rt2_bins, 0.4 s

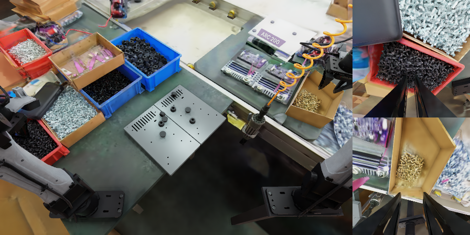R 335 -464 128, -1 1 -100, -38 -92 -1, 44. L 193 531 86, -2 0 -100, -32 -95 1, 16. Camera -91 62 614, 54 -1 -84, -2 -100 0

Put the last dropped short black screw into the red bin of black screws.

0 128 128 128 128 128 128 138 128 128 143 128 128 128 209
